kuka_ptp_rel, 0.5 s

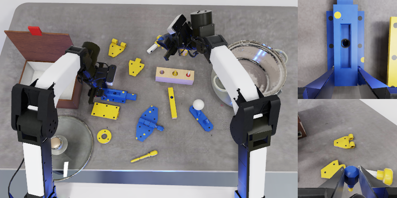R joints 18 128 115 -26 -35 -26, 547 -40 179, 43 72 -55, 85 -52 -2, 19. L joints -12 128 100 -58 15 87, 417 171 19, -4 -26 -96, -99 16 0, 28. Camera 2 1 882, 41 0 -91, 1 -100 1

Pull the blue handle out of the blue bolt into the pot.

R: PTP_REL {A1 -4.19, A2 -0.08, A3 10.24, A4 -15.83, A5 4.09, A6 -1.83}
R: GRIP(0.0)
L: GRIP(0.0)
